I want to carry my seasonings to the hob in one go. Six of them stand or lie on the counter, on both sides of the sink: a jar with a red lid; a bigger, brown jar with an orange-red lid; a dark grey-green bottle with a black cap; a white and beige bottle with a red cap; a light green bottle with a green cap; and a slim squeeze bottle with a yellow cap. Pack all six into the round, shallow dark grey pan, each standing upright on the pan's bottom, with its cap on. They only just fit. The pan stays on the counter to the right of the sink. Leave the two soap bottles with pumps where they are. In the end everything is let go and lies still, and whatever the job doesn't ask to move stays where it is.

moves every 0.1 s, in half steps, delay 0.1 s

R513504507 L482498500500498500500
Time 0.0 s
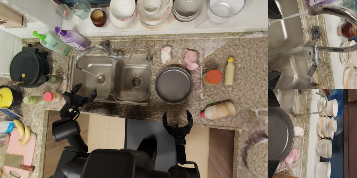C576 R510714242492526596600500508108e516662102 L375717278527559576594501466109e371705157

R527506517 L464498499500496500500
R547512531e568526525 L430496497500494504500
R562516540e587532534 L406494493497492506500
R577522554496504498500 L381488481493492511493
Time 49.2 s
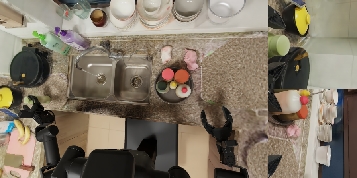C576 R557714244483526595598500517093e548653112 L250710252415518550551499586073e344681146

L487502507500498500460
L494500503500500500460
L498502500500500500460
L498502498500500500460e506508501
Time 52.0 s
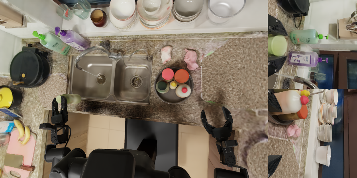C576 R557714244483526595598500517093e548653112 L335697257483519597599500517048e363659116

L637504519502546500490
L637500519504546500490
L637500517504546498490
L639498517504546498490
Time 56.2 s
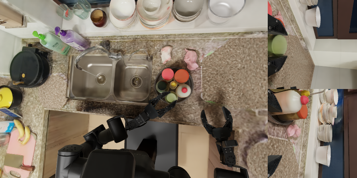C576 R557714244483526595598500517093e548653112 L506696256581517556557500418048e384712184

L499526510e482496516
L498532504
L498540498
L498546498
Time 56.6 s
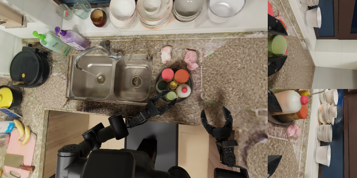C576 R557714244483526595598500517093e548653112 L506700258581517557557500418048e382711186

L498544496
L498536498
L500524498e487498509
L500522498e489496511
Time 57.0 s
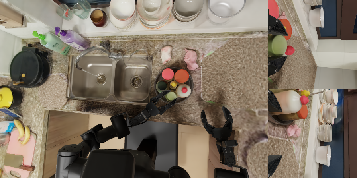C576 R557714244483526595598500517093e548653112 L506707258581517557557500418048e380711185

L498512500
L498508500
L498504500
L498504500
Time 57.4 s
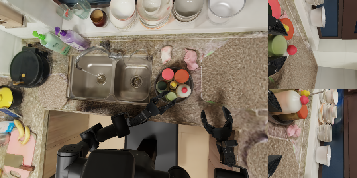C576 R557714244483526595598500517093e548653112 L506708258581517556557500418048e379711186

L498504500
L498504500
L498504500
L498504500
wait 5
L500502500500500500516
L500502500500500500516
L492502495498500502514
L487502491498500502506
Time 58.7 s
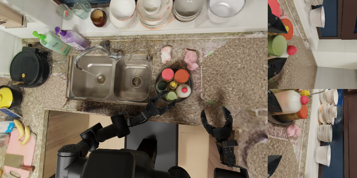C576 R557714244483526595598500517093e548653112 L506708258581517556557500418059e378711186

L470496481
L457494470
L443490460
L436488454
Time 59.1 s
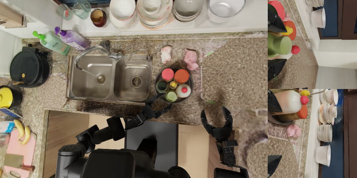C576 R557714244483526595598500517093e548653112 L499707253581518556557501418062e371709182

L436488456
L440488458
L455492468
L468496477
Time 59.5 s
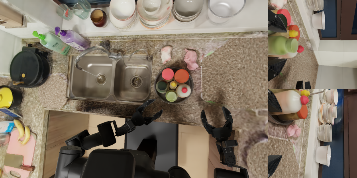C576 R557714244483526595598500517093e548653112 L487704245581518556557500418062e358703176

L485498491
L494500497
hold
hold
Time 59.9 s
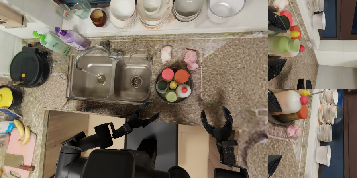C576 R557714244483526595598500517093e548653112 L484704242581518556557500418062e354700174

hold
hold
hold
hold
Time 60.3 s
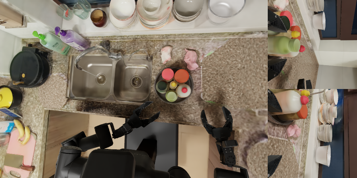C576 R557714244483526595598500517093e548653112 L484704242581518556557500418062e354700174

hold
hold
hold
hold
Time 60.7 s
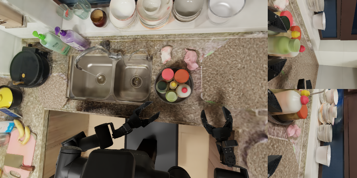C576 R557714244483526595598500517093e548653112 L484704242581518556557500418062e354700174

hold
hold
hold
hold
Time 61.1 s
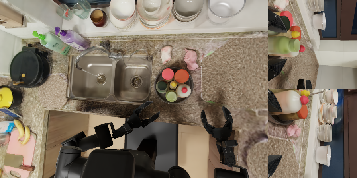C576 R557714244483526595598500517093e548653112 L484704242581518556557500418062e354700174

done
